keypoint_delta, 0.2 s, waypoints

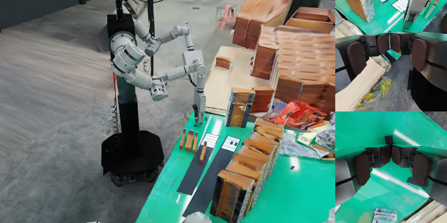R 224 1308 1742, 1 100 0, -16 0 99, 17. L 239 1117 1962, 21 75 -62, -92 -7 -39, 13. Base. Camera 1313, 0 56 83, 100 0 0

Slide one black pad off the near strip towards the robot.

R496500503498500503503500495 L500500500504500502496500499 B500500500
